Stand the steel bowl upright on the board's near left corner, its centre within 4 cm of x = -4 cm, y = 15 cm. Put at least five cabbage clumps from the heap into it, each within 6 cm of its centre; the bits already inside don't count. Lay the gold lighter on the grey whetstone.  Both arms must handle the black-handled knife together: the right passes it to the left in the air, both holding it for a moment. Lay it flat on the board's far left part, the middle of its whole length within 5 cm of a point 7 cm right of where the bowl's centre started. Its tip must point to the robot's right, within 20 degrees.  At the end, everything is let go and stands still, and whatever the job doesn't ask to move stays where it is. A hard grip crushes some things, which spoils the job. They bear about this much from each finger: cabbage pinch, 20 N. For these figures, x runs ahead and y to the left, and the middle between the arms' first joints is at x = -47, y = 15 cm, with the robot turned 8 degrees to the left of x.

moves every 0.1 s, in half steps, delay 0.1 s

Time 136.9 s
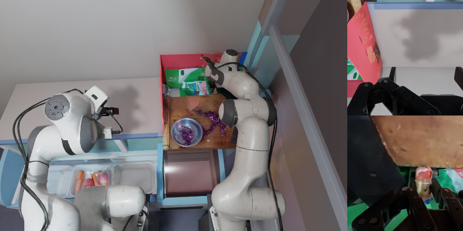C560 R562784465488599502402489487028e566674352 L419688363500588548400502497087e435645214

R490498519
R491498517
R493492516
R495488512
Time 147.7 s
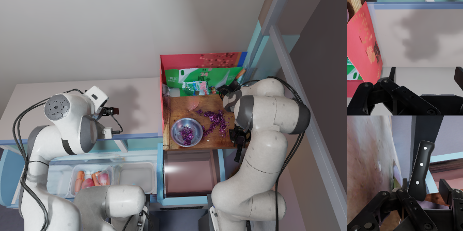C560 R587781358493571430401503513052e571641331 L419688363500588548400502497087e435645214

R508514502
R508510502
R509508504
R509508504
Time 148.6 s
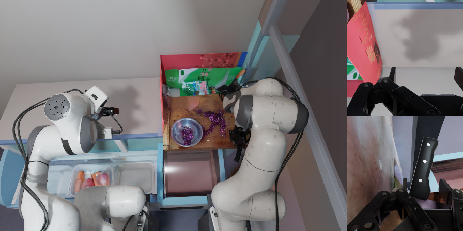C560 R588784358493571430401503512052e571642333 L419688363500588548400502497087e435645214

hold
R499496498
R499496498
R499496498
R499496498
R499496498
R499496498
R499496498
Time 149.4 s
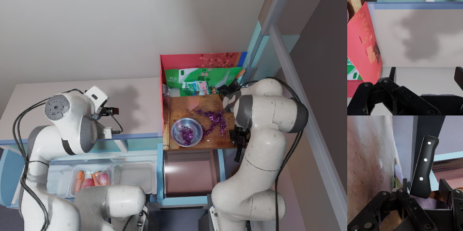C560 R588784358494571430401503512052e571643333 L419688363500588548400502497087e435645214

R499496498
R499496498
R499496498
R499496498500500500460
R500498500500500500460
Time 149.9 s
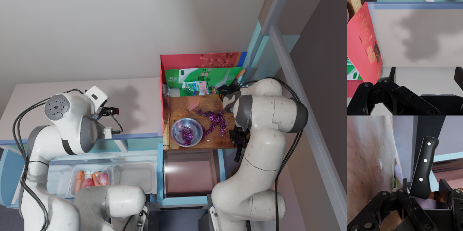C560 R588784358494571429401503512050e571643333 L419688363500588548400502497087e435645214

R500498500500500500460
R498498501500500500461
R498498501500500500465
R498498501500500500465
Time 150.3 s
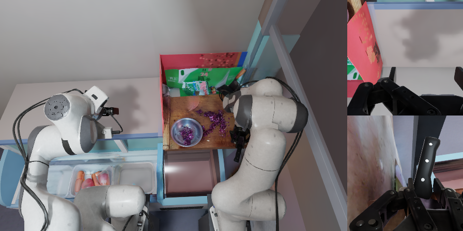C560 R588784358494570429401503512035e571643333 L419688363500588548400502497087e435645214

R498498501500500500465
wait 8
R495492487
R492484474
R487468461
R481454451
R478430462
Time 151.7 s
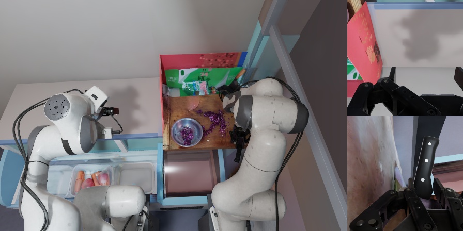C560 R587782356494570429401503512034e571641331 L419688363500588548400502497087e435645214

R478412478
R481410490
R479406500 L519500505497508502462
R479406503 L539500508495516503462
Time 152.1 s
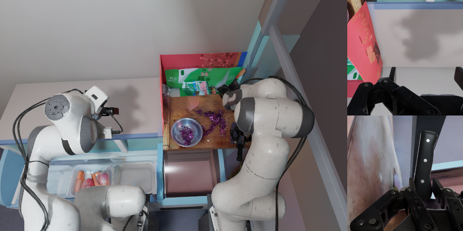C560 R585770354494570428401503511032e569635324 L419688363500588548400502497086e435645214

R480414505 L550500511493522504465
R479414507 L569500516489530504474
R477412513503506498490 L579498517486536503483
R478416517503508498490 L582496518484536504493
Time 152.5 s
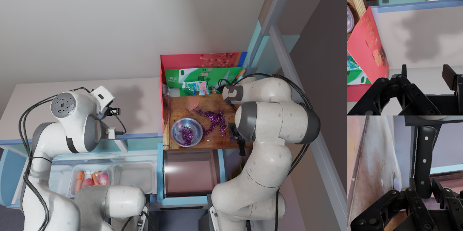C560 R583757355495570428401503510031e567629317 L425688364502589546400499506053e432644215

R469418531503514498490 L585494520484538504500
R462420542503520498490 L586492522482538505500
R459426549502524499490 L584492521482536505500
R453442563502534499490 L589492523482540505500
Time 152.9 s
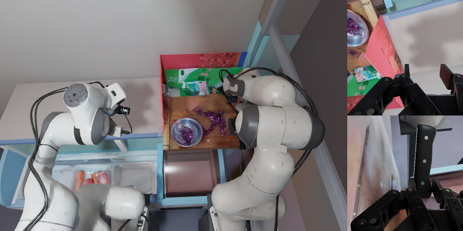C560 R579745358492570429401503514031e566626312 L437689366506591541403497523050e426639220

R449458575502542499490 L596494523481542506500
R457474570501538497490 L584494521481538504500
R460486576499542498490 L586494522481538504500
R459494581497546499490 L590494525482540505500
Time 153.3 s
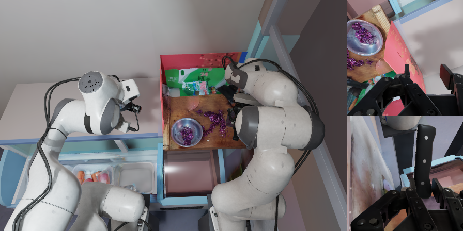C560 R573736366482571432404503529031e566627312 L449689369510594533408496540050e422633228

R466502574497542499490 L579492522484536504500
R467500579496542500490 L586494525482538505500
R464498583496546500490 L590494529481542506500
R467498576497542499490 L578494527482536505500
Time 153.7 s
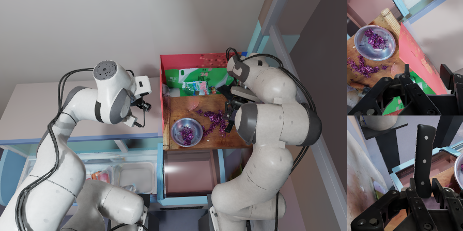C560 R566735375470571437411503546031e567629316 L460689371512596526417496555050e421627238

R468496581497544499490 L581494537483538507500
R464496583497546499490 L583496545485540506500
R469496575497542499490 L575494542485536506500
R469496580497542499490 L578496552485538506500
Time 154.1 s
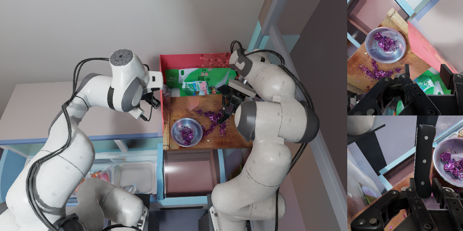C560 R561733384458571444421503561031e567631319 L470689376512598518428496569050e423622250

R469498582497544499490 L578496559486540508500
R470500581498544501490 L573496560488538507500
R470502584498544501490 L572498570488538507500
R471504586499546498490 L570498575488538507500
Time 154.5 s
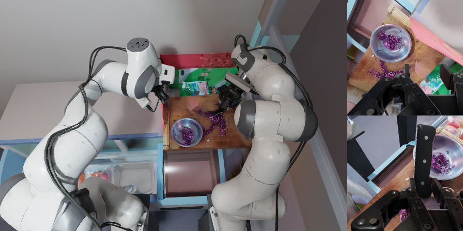C560 R555730393449570451433503574031e568632321 L480689383511599513441496581050e427618263

R472504585499544498490 L567498577489538509500
R472504588499546498490 L568498583489538509500
R470502589499546498490 L569500585491538508500
R470504589499546498490 L568500588491538508500
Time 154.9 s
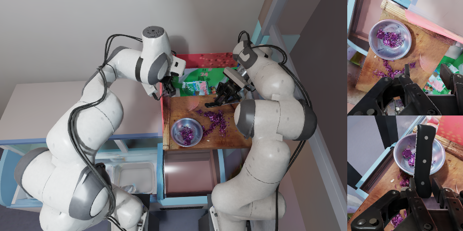C560 R550728402440570461447503585031e568632322 L488689393509599509456496590050e434617277

R467504588499546498490 L567500589491540508500
R465504589499546498490 L568500590491540508500
R464502587499546498490 L567500589492540509500
R466502586496544498490 L569504589492538509500
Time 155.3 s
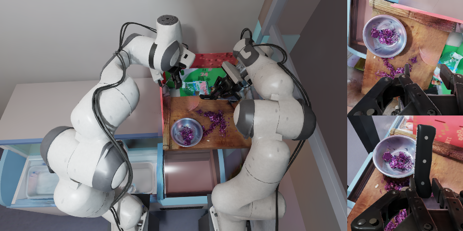C560 R545727411434570473464502593031e567633322 L497690405506600506473496596050e442619292

R467502583496544498490 L571506588492536509500
R467500583497546499490 L570508591492536509500
R477504568497536499490 L554508570493526508500
R480504562497534499490 L553514569495522507500
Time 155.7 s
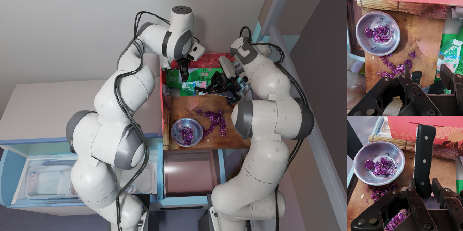C560 R539725421431570484480503598031e566633322 L506691416503600503489498599050e451625306

R484504557497534499490 L554520566495518507500
R485504559497534499490 L555522563497516506500
R487506554497530499490 L553522560497514506500
R492508542497524499490 L544522553497510506500
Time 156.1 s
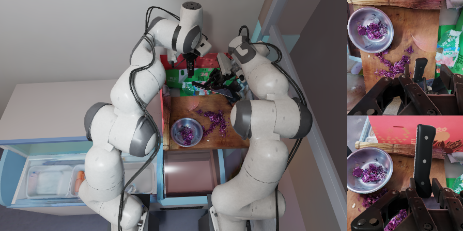C560 R536724427429570491490503599031e565633322 L514694424502600501496499600050e457632316

R497508532499520498490 L536520544496508505500
R503510526500516500490 L528516537498506504500
R504510523498514501490 L521514529498506504500
R505510520498514501490 L517510522498506504500
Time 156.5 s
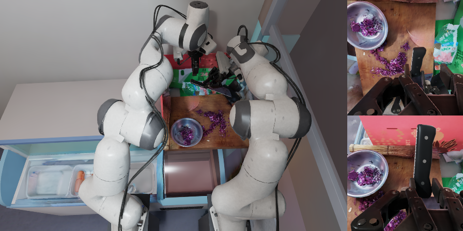C560 R535724429429571494494503600031e564633322 L519697430502600500498500600050e462638323

R505510518498514501490 L517510518498504504500
R504510516498510501490 L516510516
R503510510498506501490 L515510514
R503508505 L514510513
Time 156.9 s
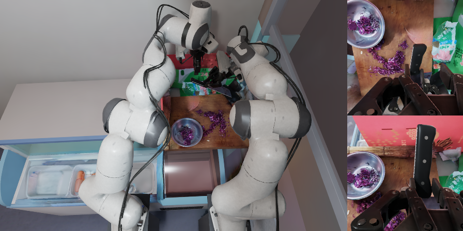C560 R535725431429571497499503600031e564633322 L521698432501600500499500600050e464642327

R502504503 L509508508
R501500502 L506506506
L502504503
hold
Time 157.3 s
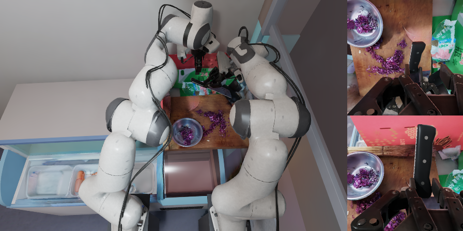C560 R536726431429570497500504600031e565633323 L523699433501600500499500600050e465645329

hold
hold
hold
hold
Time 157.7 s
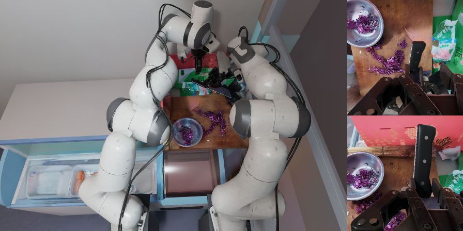C560 R535726431429570497500504600031e565633323 L523699433501600499499501600050e466646329

hold
hold
hold
hold
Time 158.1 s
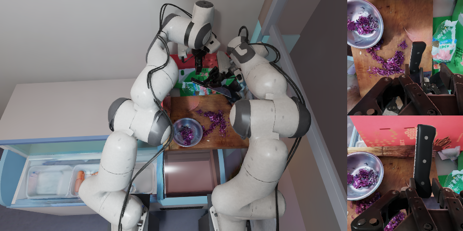C560 R535725431429570497500504600031e565633323 L523699434500600499500501600050e466646330

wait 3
L501528495500506500500
L505558493500512500500
L507584492502514499500
L506594490502514499500
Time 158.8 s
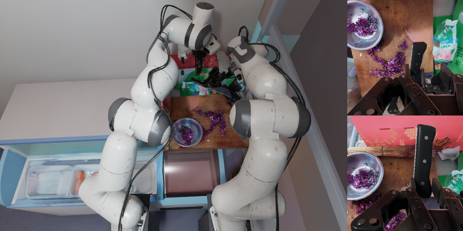C560 R535725431429570497500503600031e565633323 L524703434499600499503501600050e466647330

L502586487502510499500
L497570486502506499500
L495554487
L493540488
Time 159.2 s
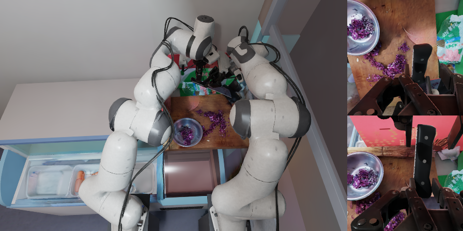C560 R535725431429570497500503600031e565633323 L525716433499600499508501600050e466647330

L491530489
L492520491
L492516491
L492516491
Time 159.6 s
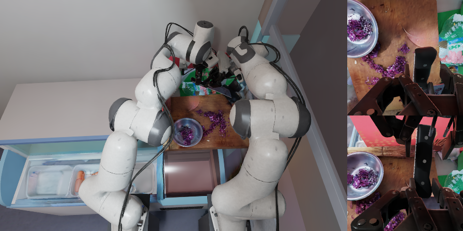C560 R535725431429570497500503600031e565633323 L525721433499600499509501600050e466647330

L492518491
L492518491
L492516491
L492510491
